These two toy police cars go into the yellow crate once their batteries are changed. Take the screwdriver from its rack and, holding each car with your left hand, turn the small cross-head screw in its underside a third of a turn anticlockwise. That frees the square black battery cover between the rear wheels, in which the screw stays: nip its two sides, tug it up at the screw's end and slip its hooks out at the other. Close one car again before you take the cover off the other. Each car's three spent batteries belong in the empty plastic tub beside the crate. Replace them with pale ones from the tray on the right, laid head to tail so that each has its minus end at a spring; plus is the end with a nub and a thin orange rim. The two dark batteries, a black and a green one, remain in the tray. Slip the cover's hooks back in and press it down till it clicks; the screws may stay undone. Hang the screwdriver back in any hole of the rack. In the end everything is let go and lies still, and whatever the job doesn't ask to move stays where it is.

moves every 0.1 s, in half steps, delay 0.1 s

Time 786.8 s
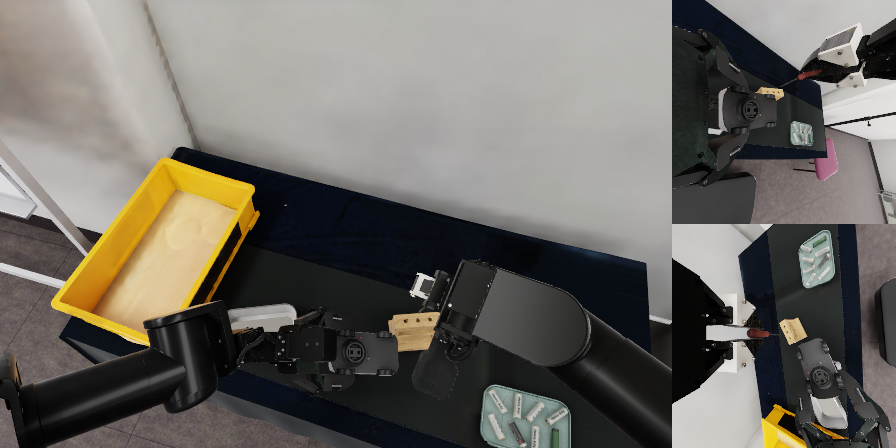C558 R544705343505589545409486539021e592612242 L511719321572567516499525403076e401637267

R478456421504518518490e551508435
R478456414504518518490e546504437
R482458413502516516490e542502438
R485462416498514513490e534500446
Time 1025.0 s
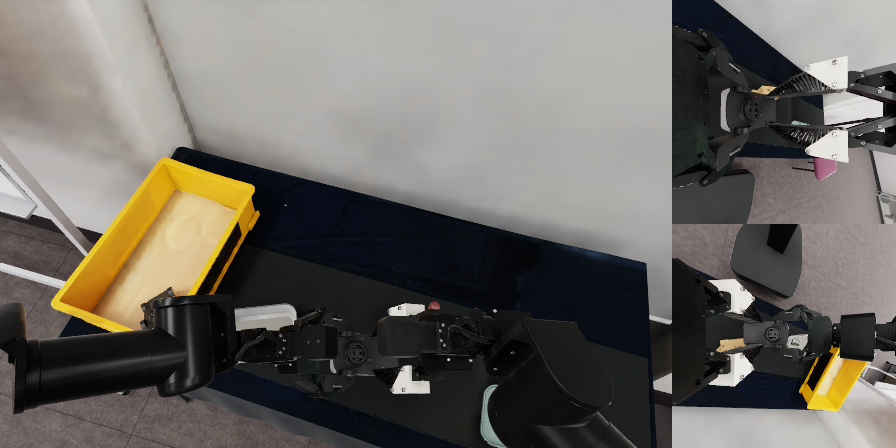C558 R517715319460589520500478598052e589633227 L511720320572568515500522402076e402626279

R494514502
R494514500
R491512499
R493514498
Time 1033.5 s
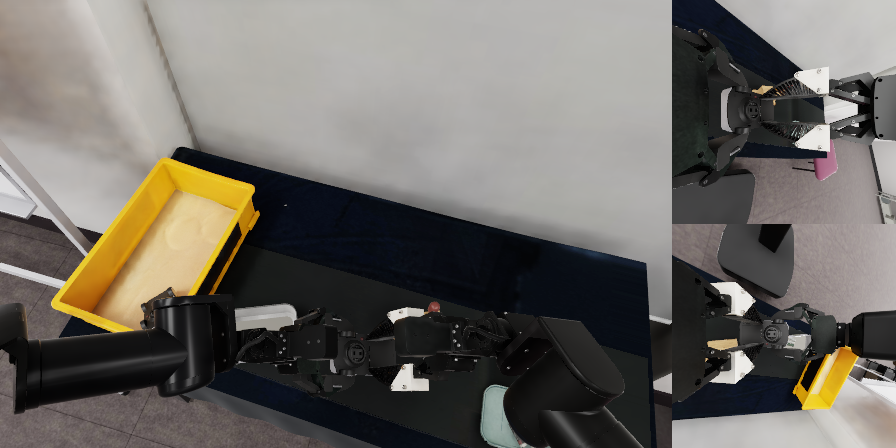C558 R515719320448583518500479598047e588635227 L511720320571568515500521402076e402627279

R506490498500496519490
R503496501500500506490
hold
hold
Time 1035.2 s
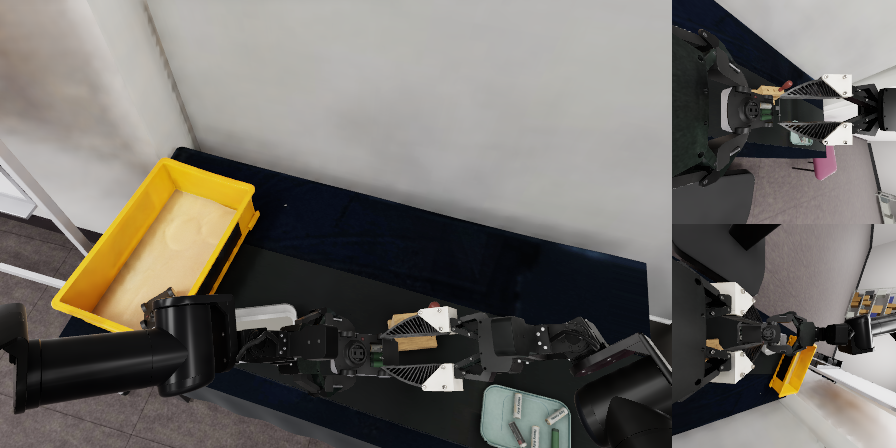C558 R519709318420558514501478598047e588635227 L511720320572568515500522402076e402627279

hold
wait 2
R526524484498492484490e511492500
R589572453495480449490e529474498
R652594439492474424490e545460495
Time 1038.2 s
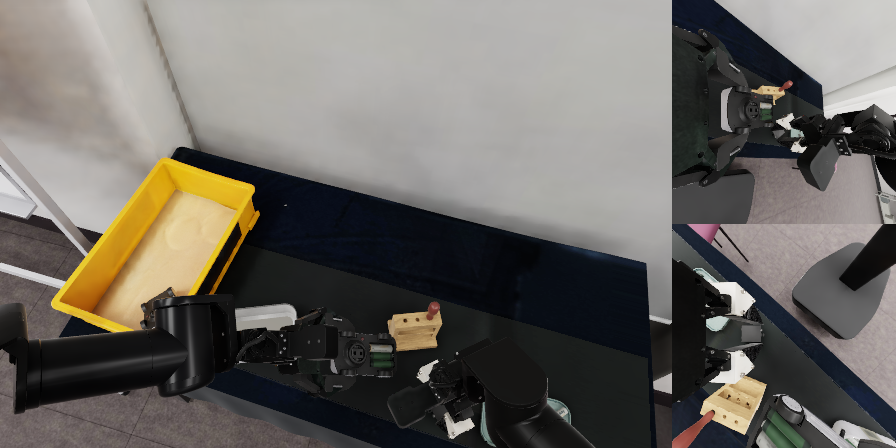C558 R549762304499600501459499591047e578637234 L511720320572568515500522402076e402627279

R499510498
R497510497
R499508496
R499504496
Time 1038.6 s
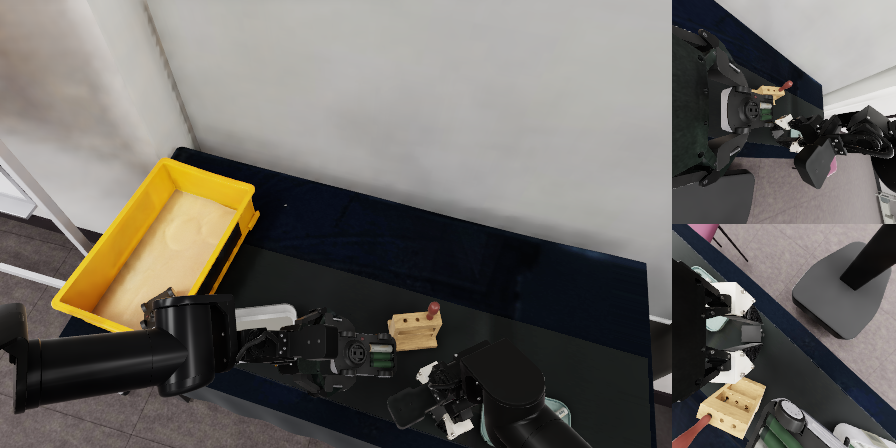C558 R549764304499600501459499591047e577638234 L511720320572568515500522402076e402627279

R499502498500498500514
R497502499500498500512
R500502500500500500509
hold
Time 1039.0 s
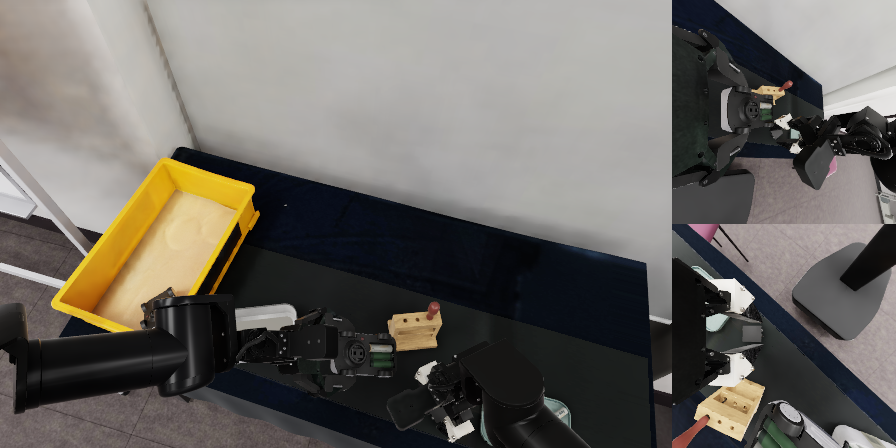C558 R549764303499600500459499591055e576638234 L511720320572568515500522402076e402627279

hold
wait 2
R500488500
R497476499
R500476500
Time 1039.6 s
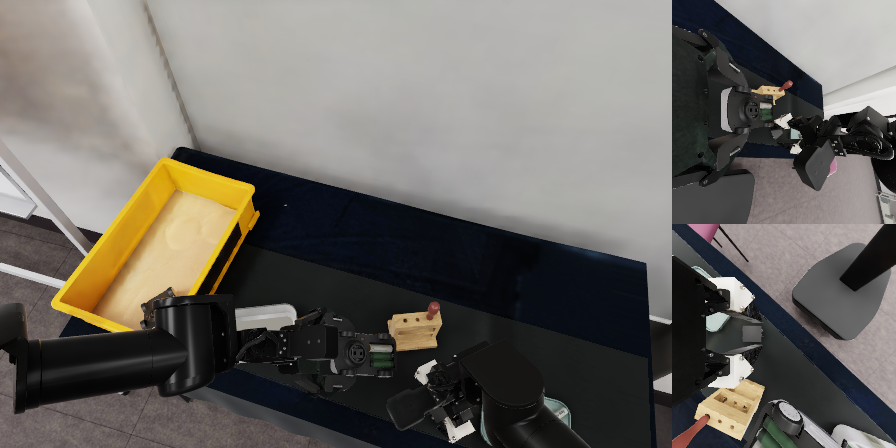C558 R549763303499600500459499591057e577638234 L511720320572568515500522402076e402627279

R501474504501500502473
R503470503501500502473
R504466505502500499478
R502474506502500499489
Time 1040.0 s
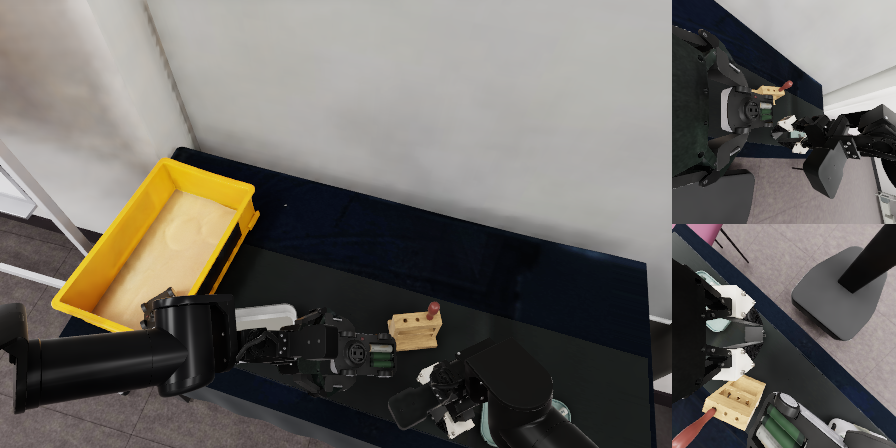C558 R549759303499600500458499591037e580637233 L511720320572568515500522402076e402627279

R499486504
R503494503
R505496502
R503496503
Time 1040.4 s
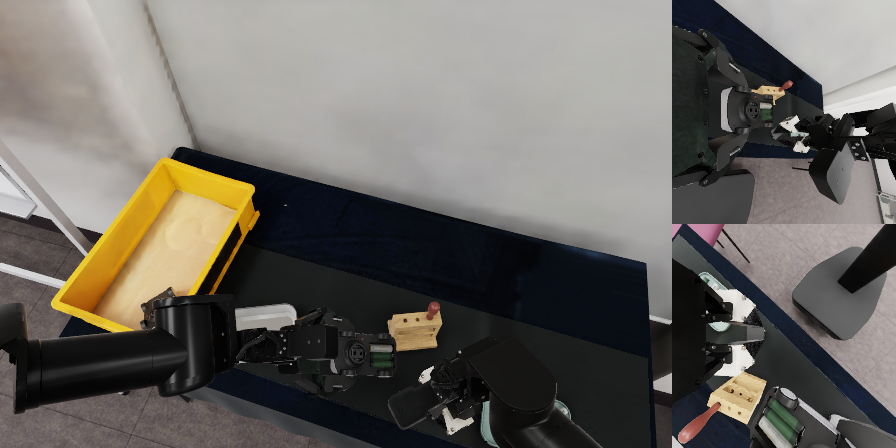C558 R549756303499600501458499591030e582636232 L511720320572568515500522402076e402627279

R503496503
R503496503
R503498501
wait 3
L494502502501502502490e500500500
L477512512501506508490e501498502
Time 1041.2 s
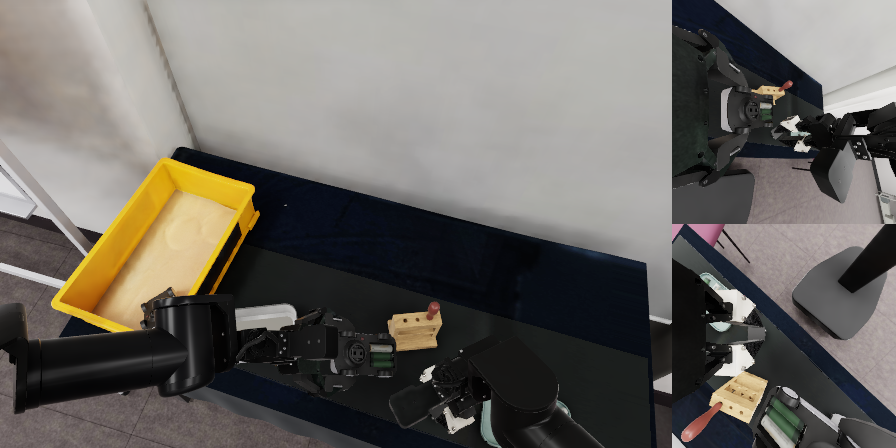C558 R549756303499600501458499591030e582636232 L511720320571568515500522402076e402626279

L452524528500510519490e501494504
L425534546502512529490e503492508
L403534560502512535490e501490510
L380534568500510540490e501488510
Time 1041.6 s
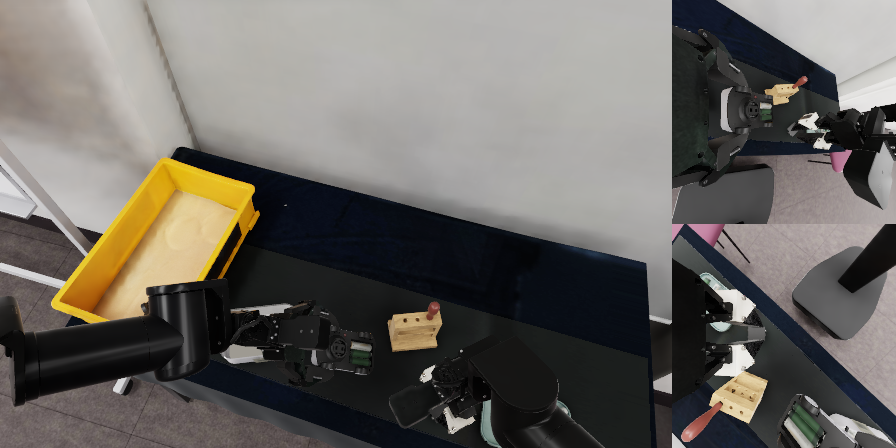C558 R549756303499600501458499591030e582636232 L499726325561579509488521403076e402625280

L362526572496504544490e501488510
L351516570493500547490e501488510
L351504564490496544490e503488509
L360494554491492539490e503488509
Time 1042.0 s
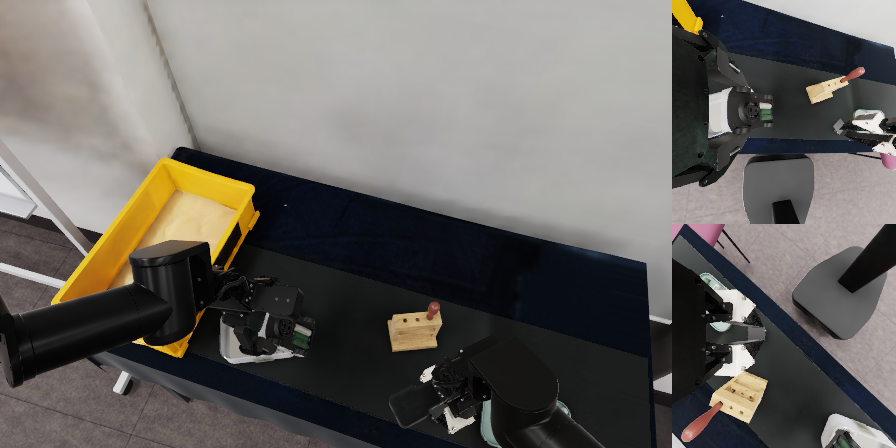C558 R549756303499600501458499591030e582636232 L470731338532595503478511403076e402623282

L381486542491490533490e503490508
L410484528492490524490e502492506
L447488517496494512490e501496504
L481496507e501498502
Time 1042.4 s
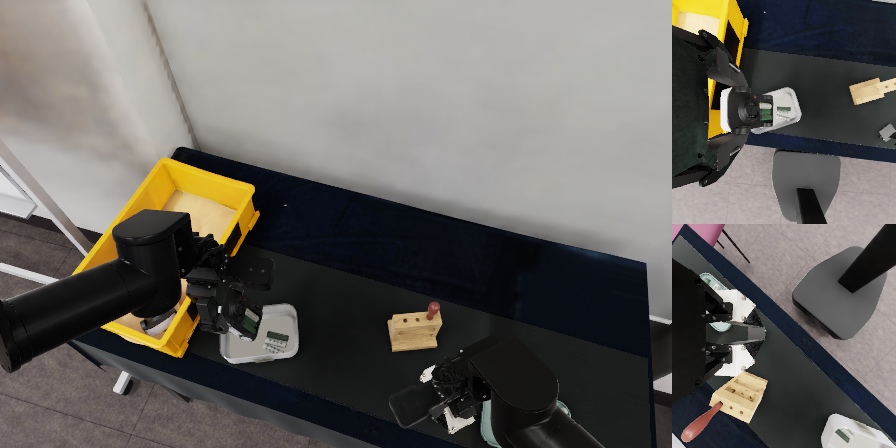C558 R549756303499600501458499591030e582636232 L448729345512599498482501402076e402621283

L496500501
hold
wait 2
L506512498501500504490
L506524498503500508490
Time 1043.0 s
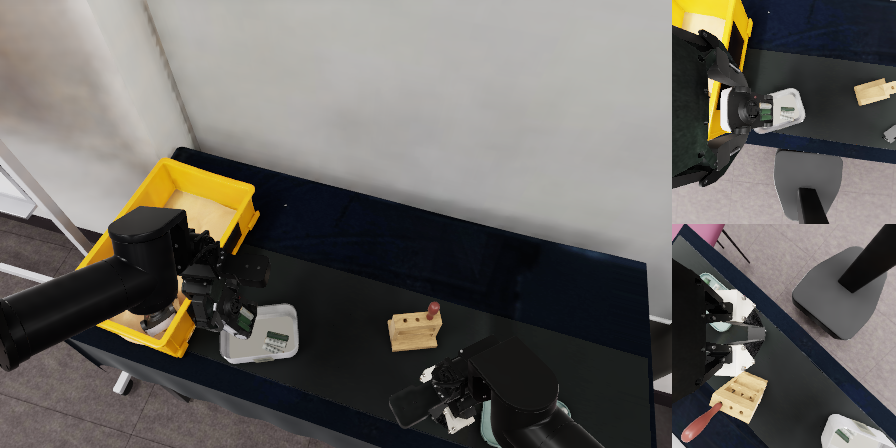C558 R549756303499600501458499591030e582636232 L447729346510599498483500401076e403621283

L507530495503500509490
L502530495503500509490
L502522495500500506490
L502524495501500508490
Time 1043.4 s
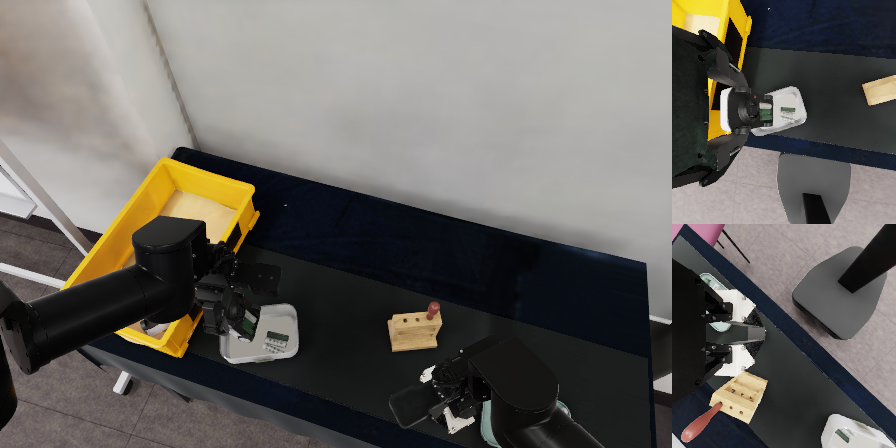C558 R549756303499600501458499591030e582636232 L448734345505600501483502402076e407624284

L502526499504498511490
L508530497505500513490
L507530495503500514490
L502522495501500510490
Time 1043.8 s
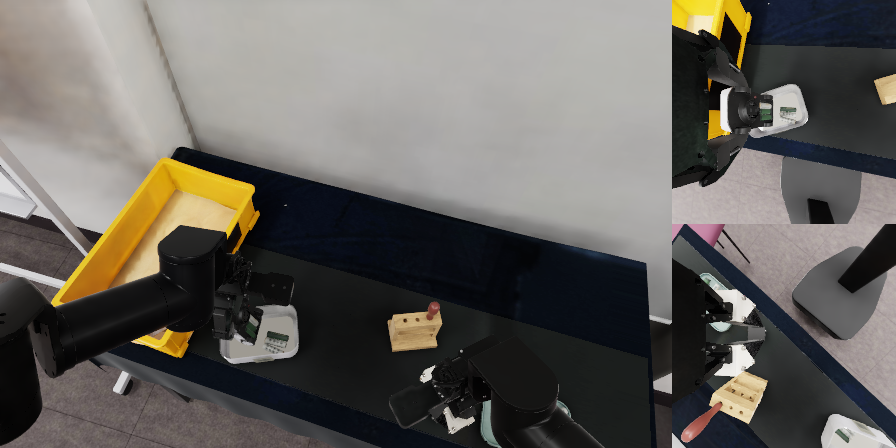C558 R549756303499600501458499591030e582636232 L450739345497600503483503402076e413627284

L507514495504500518490
L511512496508498529490
L531506491508500533490
L525498493507500538490
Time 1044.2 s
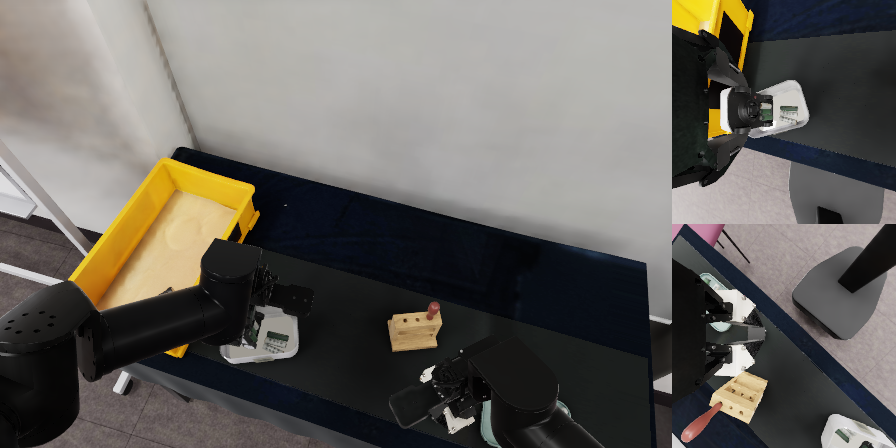C558 R549756303499600501458499591030e582636232 L452742344482598507483504402076e424630285

L521496499508498540490
L521498499508498540490
L506498500505498526490
L487496505502498512490
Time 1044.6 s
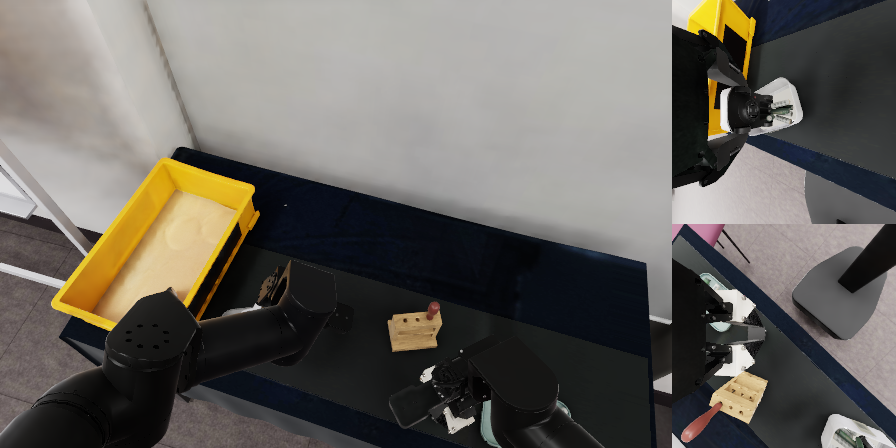C558 R549756303499600501458499591030e582636232 L459742342459590511482503402076e447633283

L479496507
hold
hold
L496488501500500494490
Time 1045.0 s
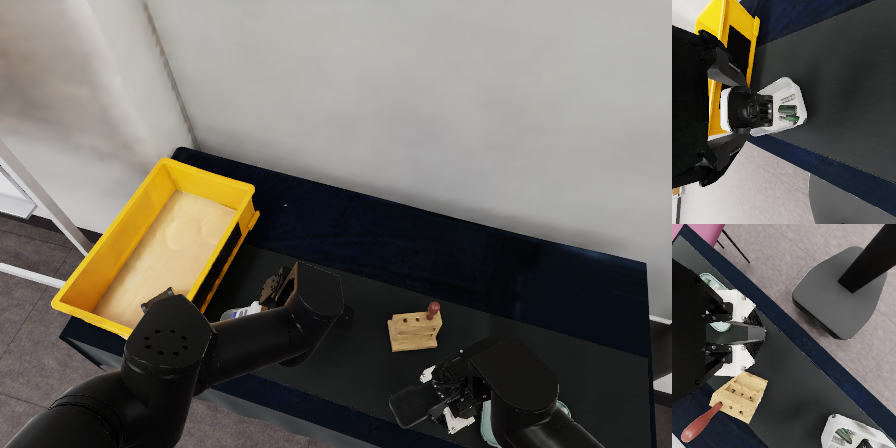C558 R549756303499600501458499591030e582636232 L457741343455589511483504402076e450633282

L492478503499500490490
L491470505498500488490
L504472501497502486490
L502476499498502488490
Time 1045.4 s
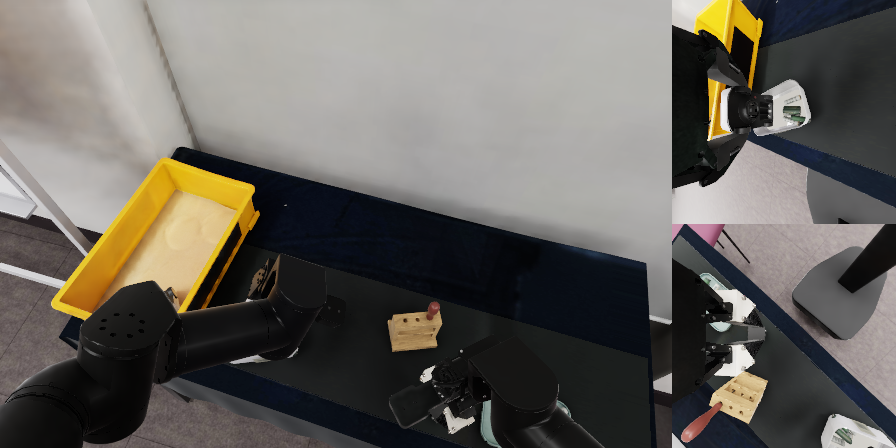C558 R549756303499600501458499591030e582636232 L455737344461591510483504401076e439631286

L497476499499500490490
L499474498498500488490
L496470501497500486490
L496470501498502488490
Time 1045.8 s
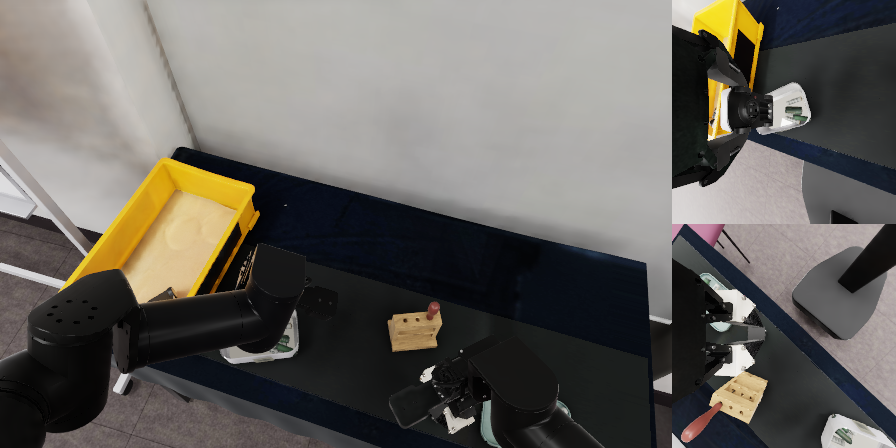C558 R549756303499600501458499591030e582636232 L454732344468594509483504401076e429627288

L498474501499502490490
L501486497500500494490
L502496499
hold
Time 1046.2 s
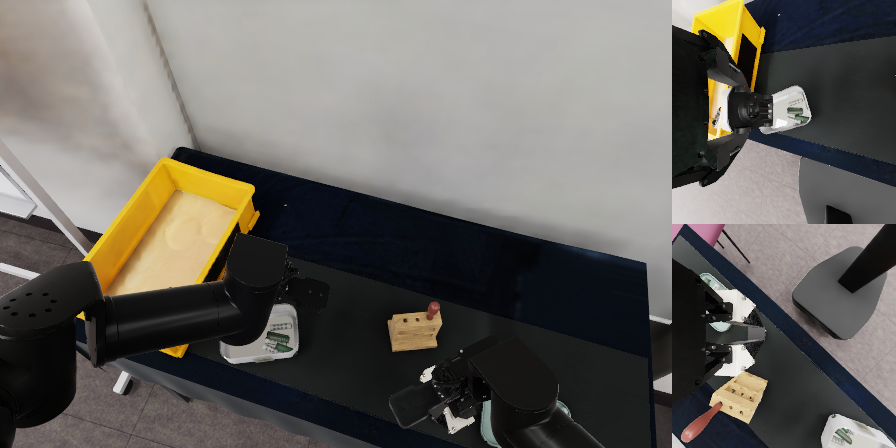C558 R549756303499600501458499591030e582636232 L453728344473596509483504402076e421625289

hold
hold
L513504493497504492490e490500497
L539506480494512477490e465500491
L571496468492518458490e438498482
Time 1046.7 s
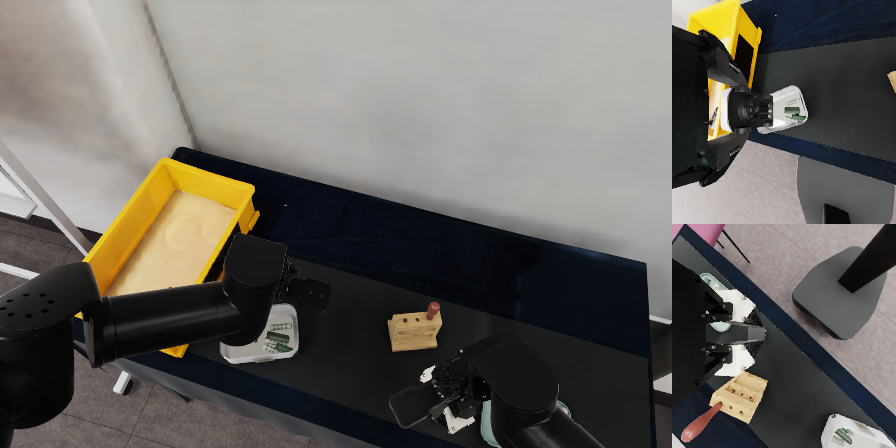C558 R549756303499600501458499591030e582636232 L456729343478597508481504402076e419625288

L600470464495524444490e421494475
L610438469501526438490e418488472
L596422477504522446490e429484474
L563438486504514464490e455488482
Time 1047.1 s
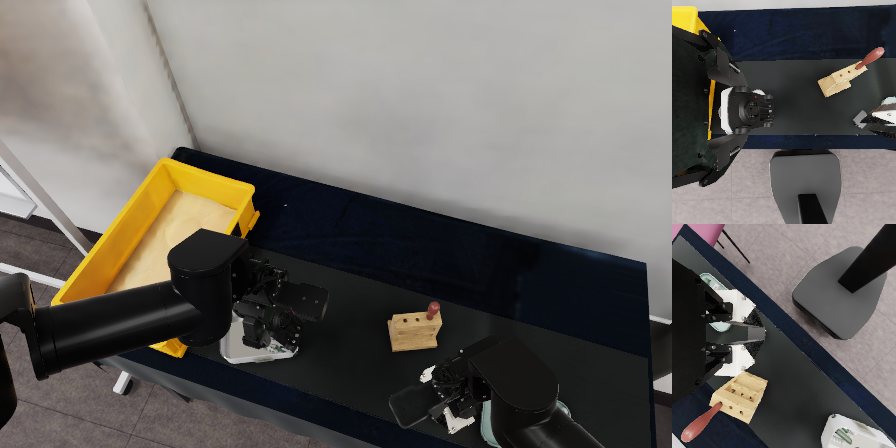C558 R549756303499600501458499591030e582636232 L474722337516598506468511406076e406623284

L530470494504506486490e483496493
L505494496
hold
hold
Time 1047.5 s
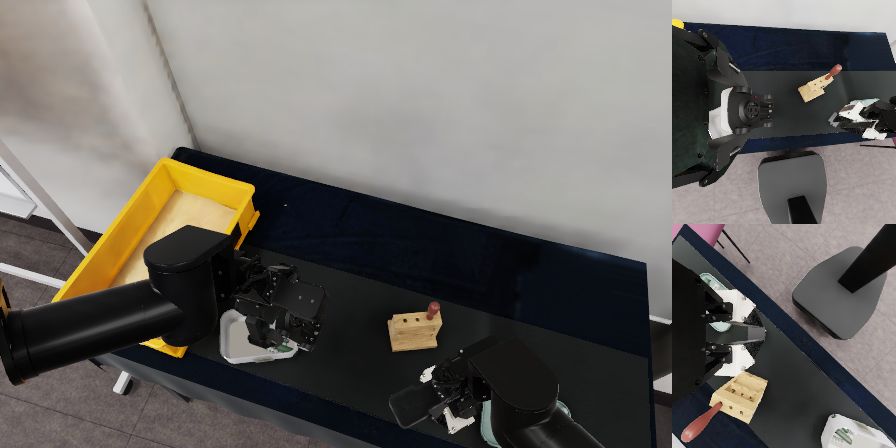C558 R549756303499600501458499591030e582636232 L480716335527596507465516408076e401622282

hold
L502502499e500502500
L514508497500502494490e503506497
L532516495500506487490e507512495
L543522491500510481490e510518492
L555526487500512477490e513524489
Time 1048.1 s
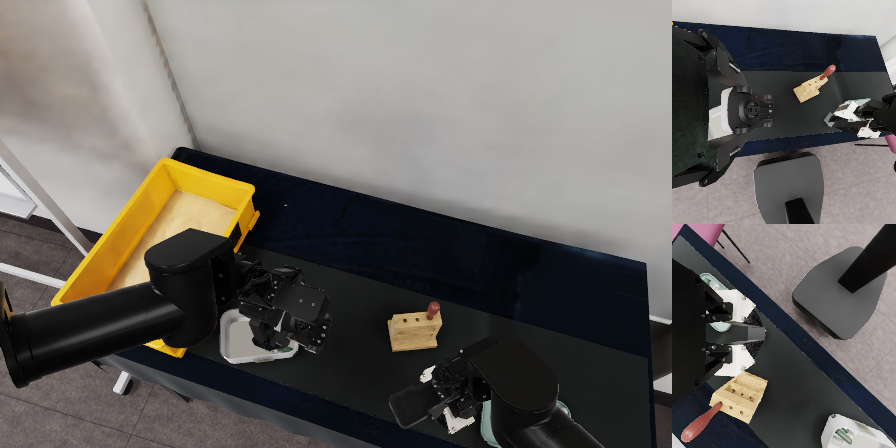C558 R549756303499600501458499591030e582636232 L484718335533594506463519409076e402624281

L558526484501510472490e514528486
L565522479501508468490e515530484
L563518475501508466490e515530484
L562510472499506462490e517532481
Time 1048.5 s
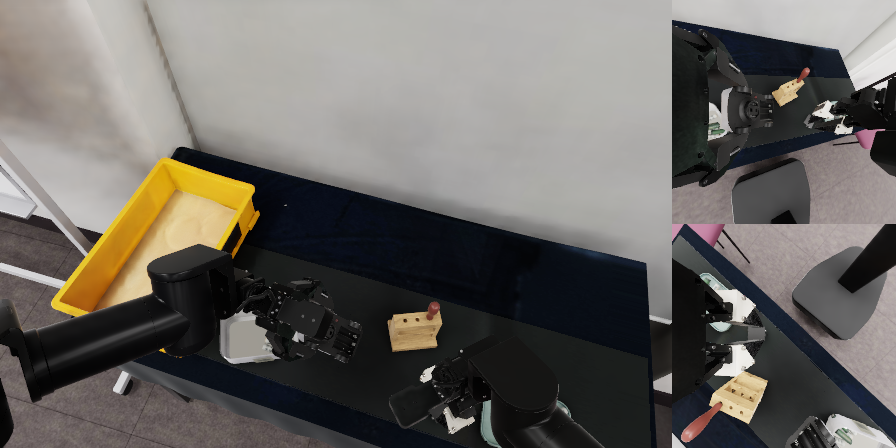C558 R549756303499600501458499591030e582636232 L498722331553585504461529412076e405629278

L554502472499504462490e516530479
L546496473500502464490e514530480
L539490473499500467490e514526480
L530488477497498469490e512524481
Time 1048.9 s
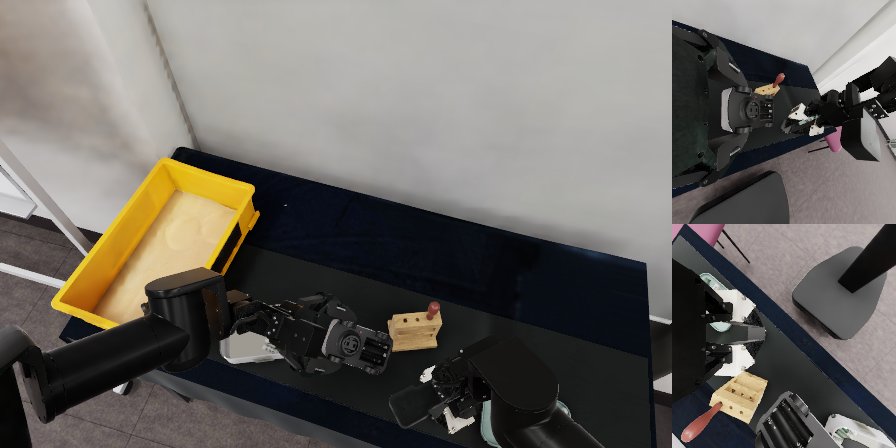C558 R549756303499600501458499591030e582636232 L509721325574567502468539414076e408635274

L521486482499496473490e511520483
L513488489500496481490e508514487
L508492493499498490490e506508494
L506496498e504504499
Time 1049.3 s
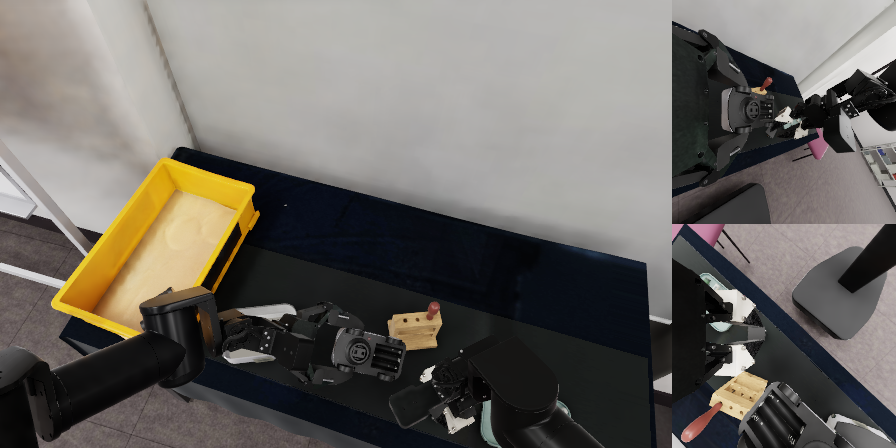C558 R549756303499600501458499591030e582636232 L513719321584554503476543413076e409639271

hold
hold
hold
hold
hold
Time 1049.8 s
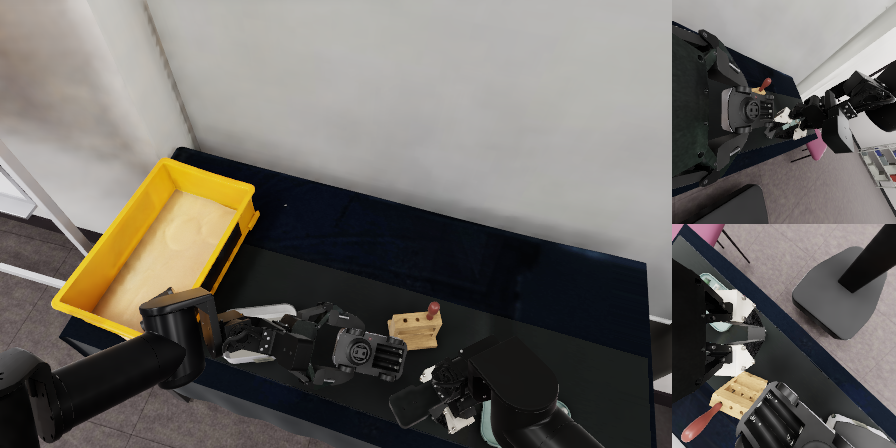C558 R549756303499600501458499591030e582636232 L514718321585553503476543413076e409639271

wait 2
R495500504501504504500e500500500
R482500509504514511500e506502492
R469498520508528523500e512506481
R463496528513540529500e519508470
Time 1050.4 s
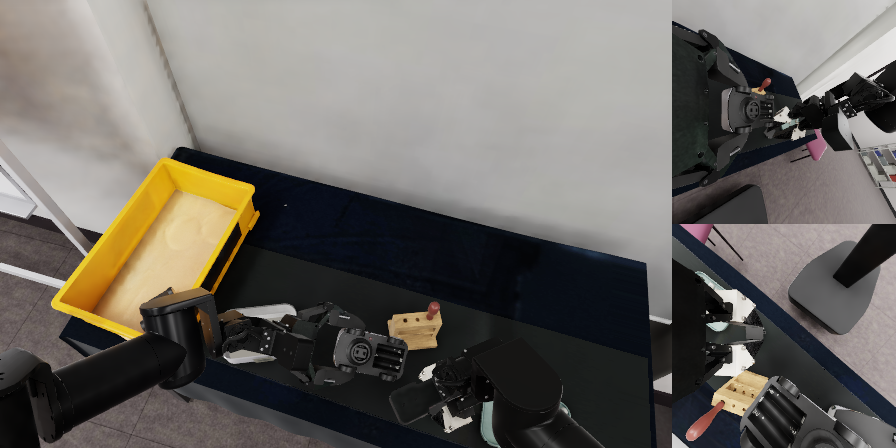C558 R546756305493600503465494594030e583636230 L514718321585553503476543413076e410639271

R474492535516552533500e525508462
R493488534514560533500e528506454
R522488532513566529500e531506451
R550492527511570524500e532504446
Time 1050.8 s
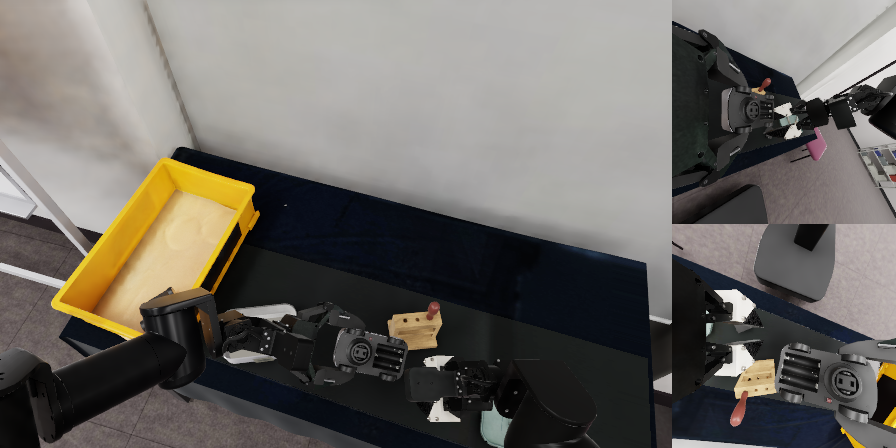C558 R542753313474594521506480598030e588637223 L514718321585553503476543413076e410639271

R573500508507568519500e531502444
R587506488502566512500e530498447
R597512470498560505500e529496449
R586514456494550502500e524494455
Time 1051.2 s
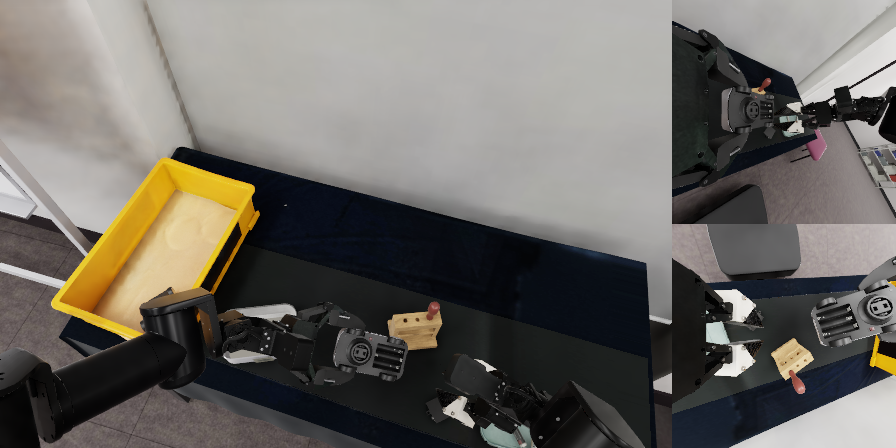C558 R556753314478590537553480582030e593637213 L514718321585553503476543413076e410639271

R574514452494540500500e521494463
R557510456495530498500e515494471
R535506473497516499500e508496482
R511502490e504500492
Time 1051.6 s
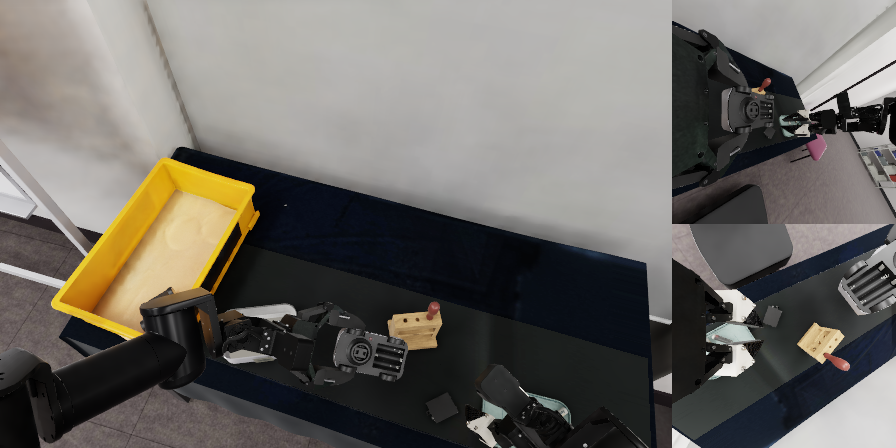C558 R570756306488592538573482566030e597636207 L514718321585553503476543413076e410639271

hold
hold
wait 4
R504498505500504500500e499502503
R519496519502514499500e496502508
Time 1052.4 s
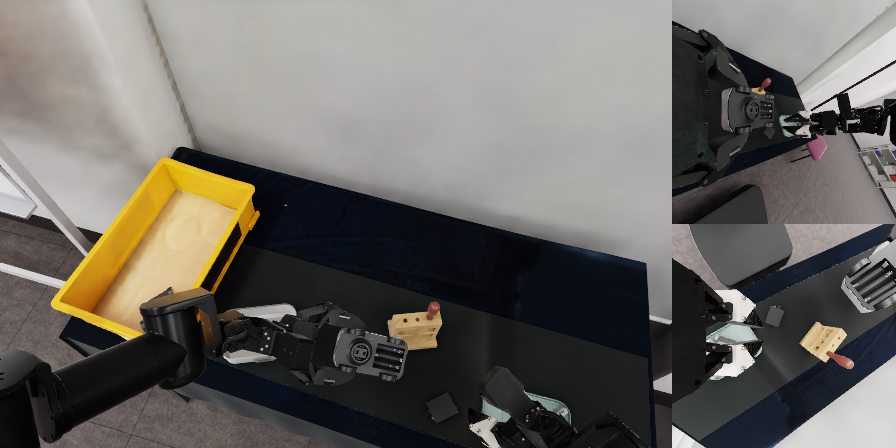C558 R571756306488592538574483565030e597636206 L514718321585553503476543413076e410639271

R535492534503528501500e491506512
R555488546505540502500e489508517
R569486550506548504500e485508518
R575492539502554506500e484508521
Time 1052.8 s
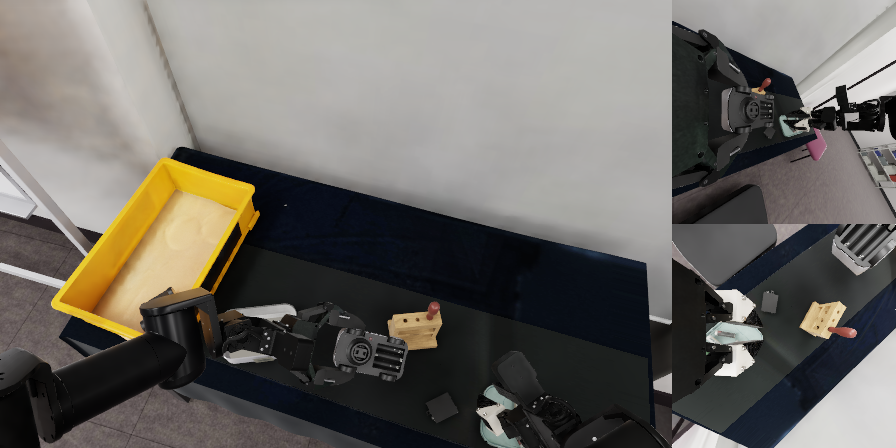C558 R579754312495590542587482547030e595637208 L514718321585553503476543413076e410639271

R575496524498560507500e481510524
R563500509495560510500e479510524
R549502495491558512500e479510524
R533506480488554513500e478508523
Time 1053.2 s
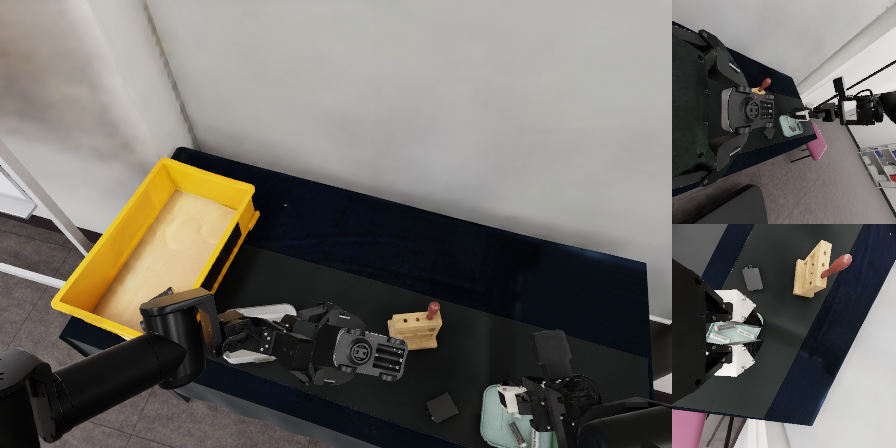C558 R592754315508592540599488508030e592639212 L514718321585553503476543413076e410639271

R513506472486548515500e480508522
R500506470486540515500e483506519
R492506473488532513500e485504516
R488504479489522510500e488504513
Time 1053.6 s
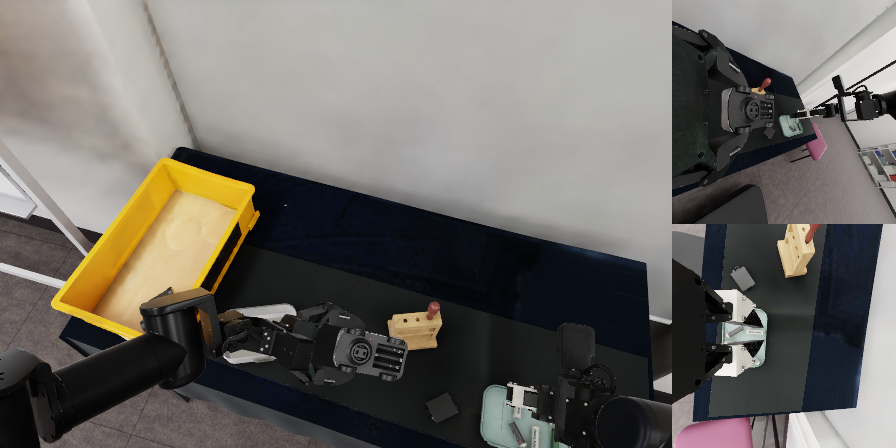C558 R595756309510596528597497477030e589640216 L514718321585553503476543413076e410639271

R490500489494512506500e493502509
R493498498497504503500e497500503
hold
hold
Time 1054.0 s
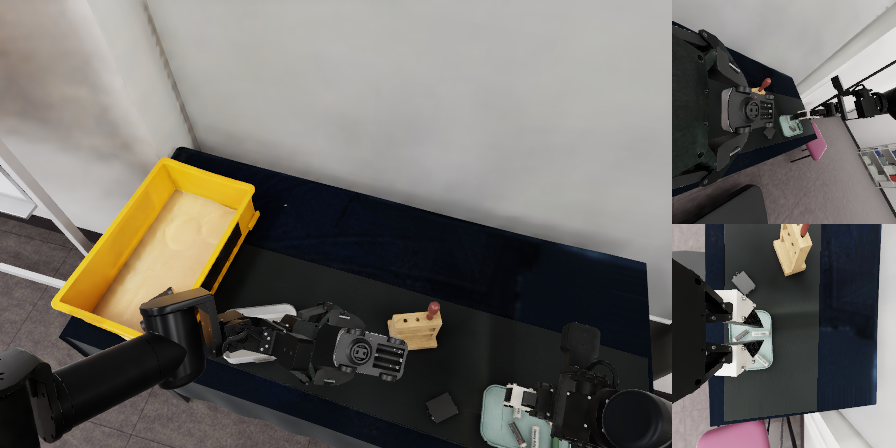C558 R594756306508597523595500469030e587641217 L514718321585553503476543413076e410639271

hold
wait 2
R500510500501496502500
R500520500500494500500
R505526496499492498500
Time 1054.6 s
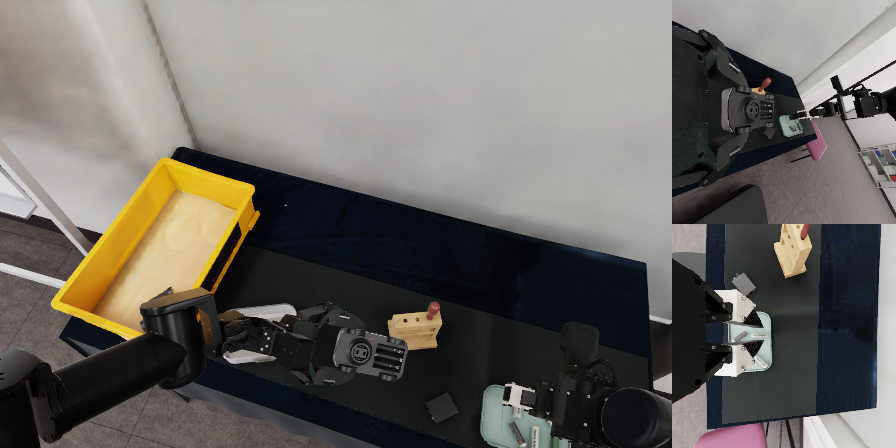C558 R593757307507597523596501471030e587641218 L514718321585553503476543413076e410639271

R501518497
R501516497
R502516499
R499518498
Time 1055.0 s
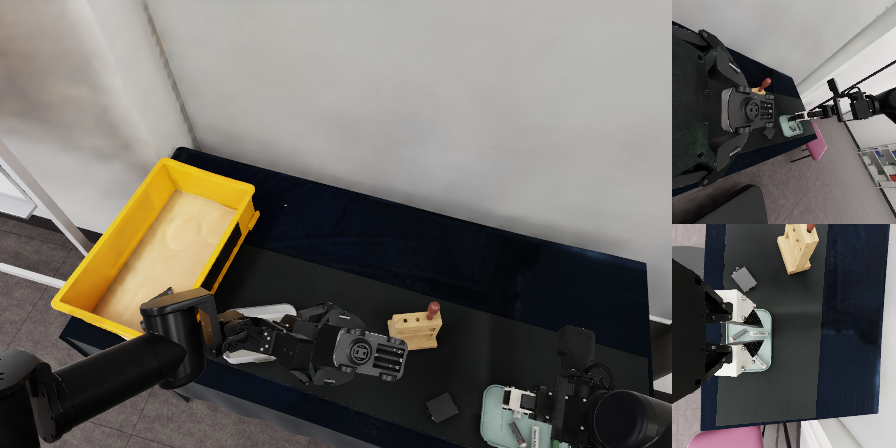C558 R594761306506597523596500473030e587640219 L514718321585553503476543413076e410639271

R497514499
R497510499
R498508501
R498508501
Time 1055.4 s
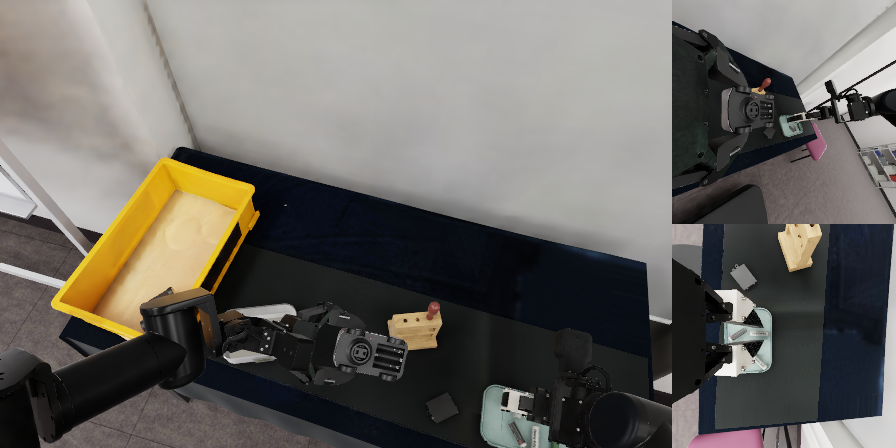C558 R594763306506597523596500473030e586641220 L514718321585553503476543413076e410639271

R500506500500500500471
R497502499500500500471
R498502501500500500478
R498502501500500500489
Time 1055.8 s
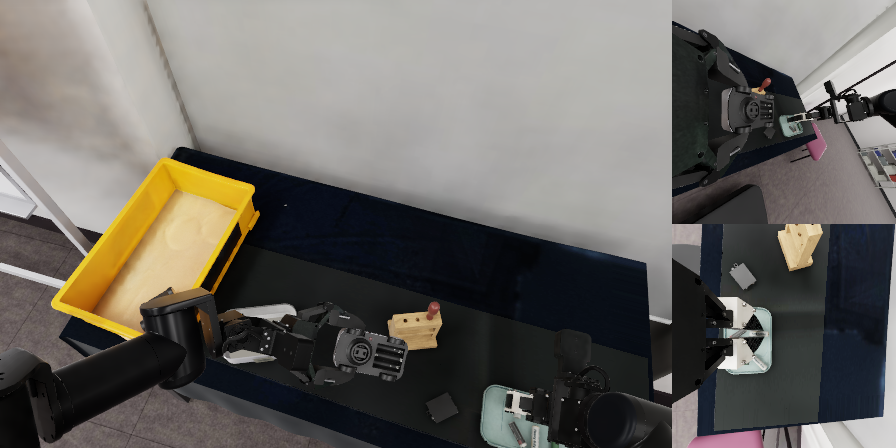C558 R594764306506597523596500473013e586641220 L514718321585553503476543413076e410639271

R499500498500500500488
R499500498500498500488
R499490498
R501478497
R503468501
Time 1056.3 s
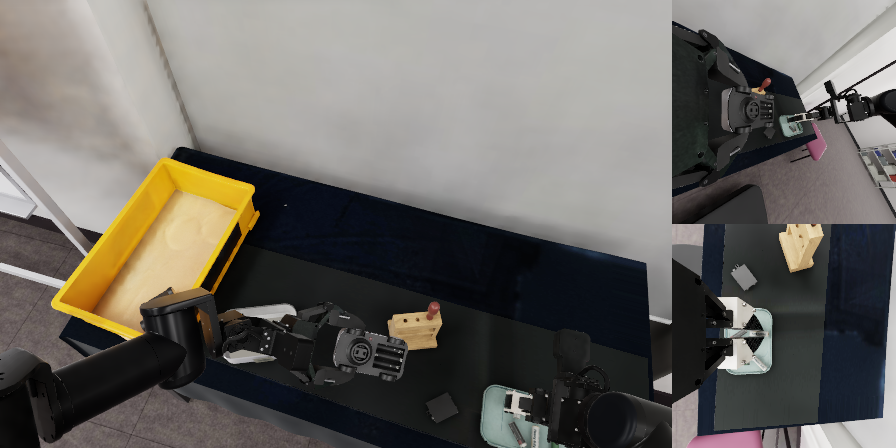C558 R593763306506597523597500474013e586640220 L514718321585553503476543413076e410639271

R503468501
R503480501
R502492499
hold
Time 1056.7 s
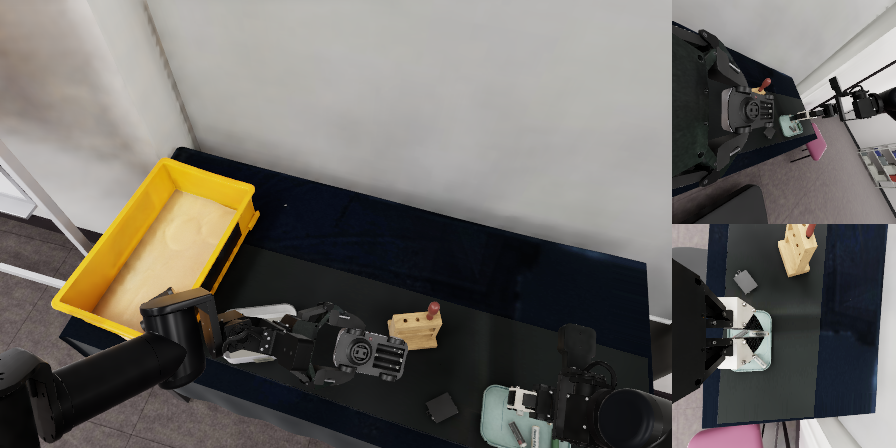C558 R593758307506597523597500474013e588640218 L514718321585553503476543413076e410639271

hold
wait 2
R506496504501498497490e502500495
R516488520508492493490e507500489
R523474541517482488490e516496479
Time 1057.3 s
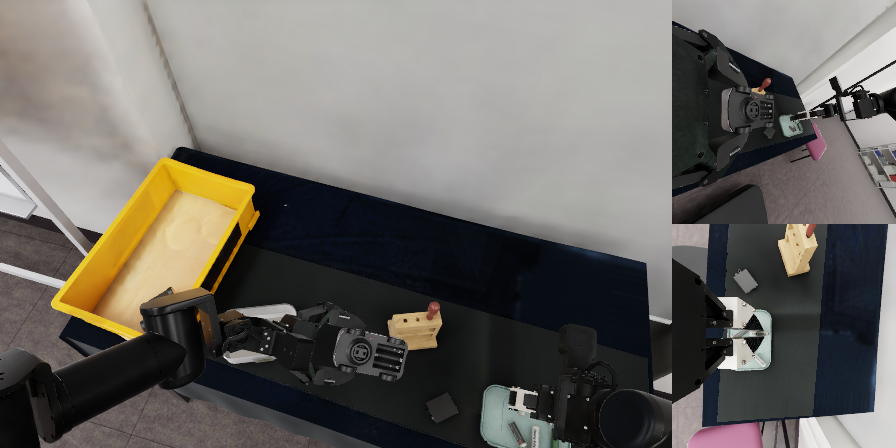C558 R595757307507597525597499475013e588640217 L514718321585553503476543413076e410639271

R521460554524470483490e525494468
R506446564529458479490e531490461
R476434564531450478490e535486456
R435426555531440480490e536482451
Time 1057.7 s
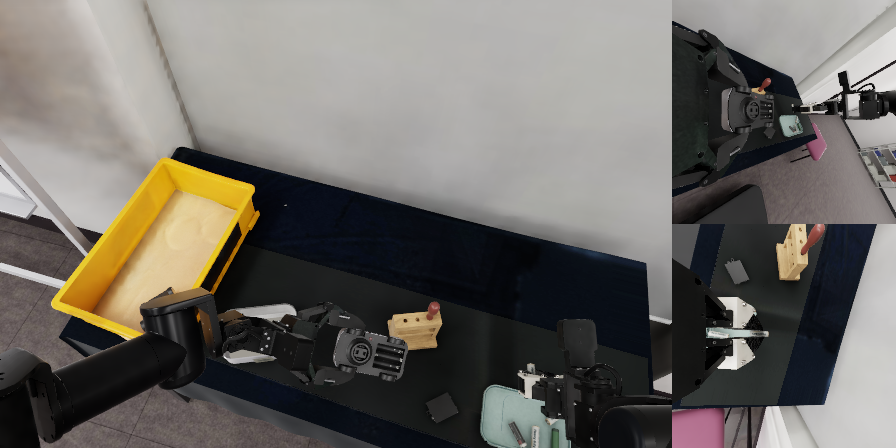C558 R598748320512589544599489497013e593638211 L514718321585553503476543413076e410639271

R396422537528432484490e537480449
R361426509525426487490e535476449
R336434480520426491490e533474450
R324446448515428495490e530474453
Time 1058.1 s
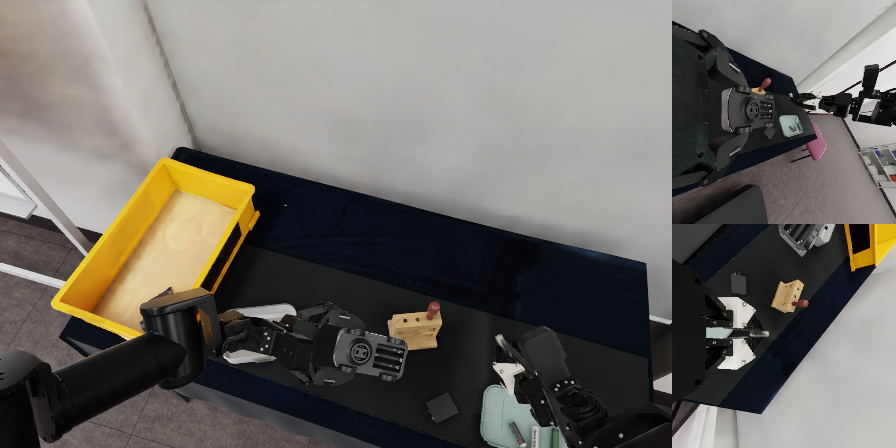C558 R577731327495577563588474539013e600634202 L514718321585553503476543413076e410639271

R330454429511434496490e526474459
R353462421508444497490e521476465
R387474428504458499490e514482474
R431484450502474499490e509488484
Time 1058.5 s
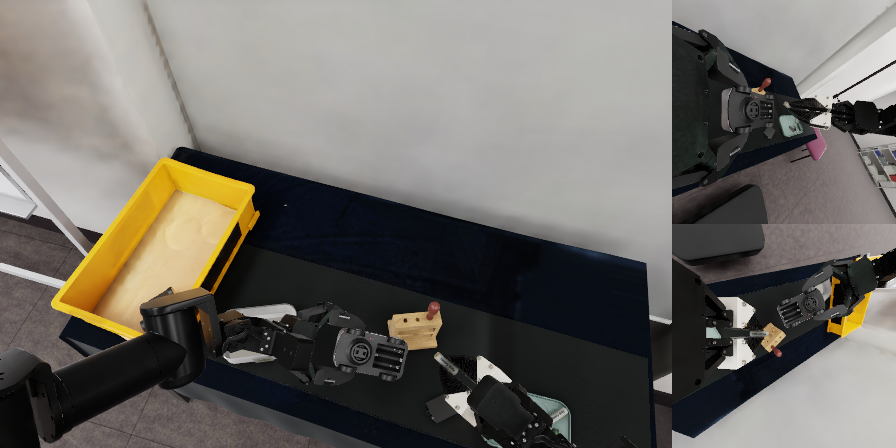C558 R547722315471573562564467569013e605630195 L514718321585553503476543413076e410639271

R472496476500490500490e504494492
R493500492
R497502497
hold
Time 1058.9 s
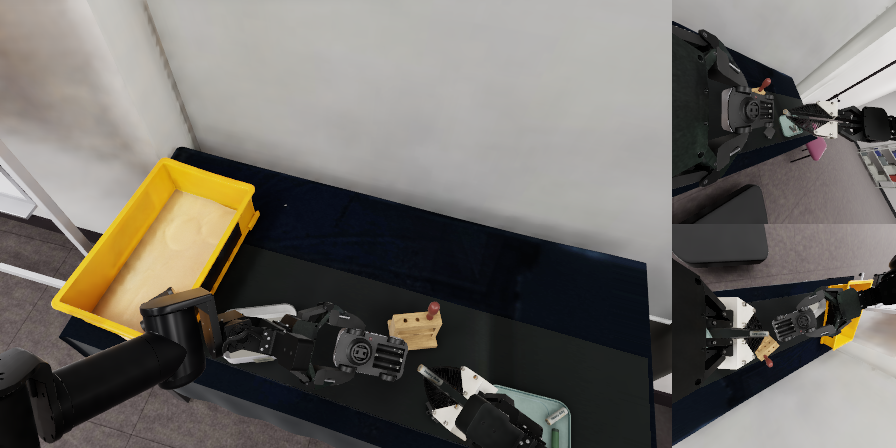C558 R541720311466573560558466574013e605628193 L514718321585553503476543413076e410639271

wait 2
R487496505502494499490e498502505
R459484517506478500490e495506517
R428470526512460498490e492510531
R421470524514452493490e489510540
R432480512511454490490e489508540
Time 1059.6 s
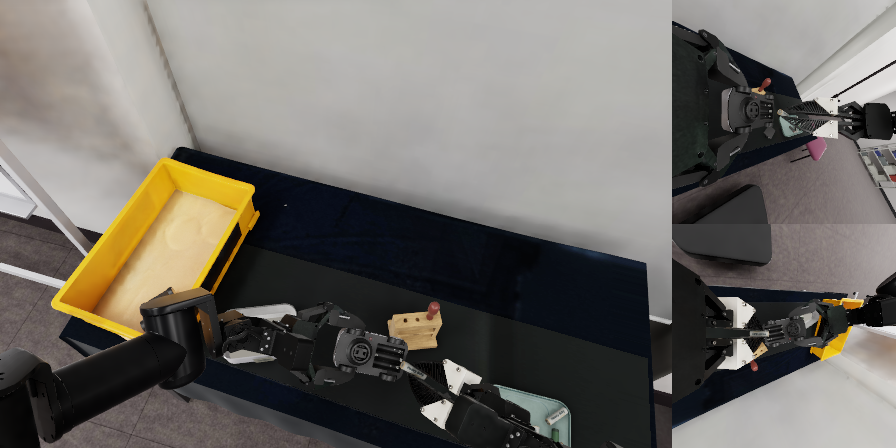C558 R531717313456570556542461582013e605629196 L514718321585553503476543413076e410639271

R456492503505468490490e492506531
R484496503502486495490e497502516
R495496504
hold
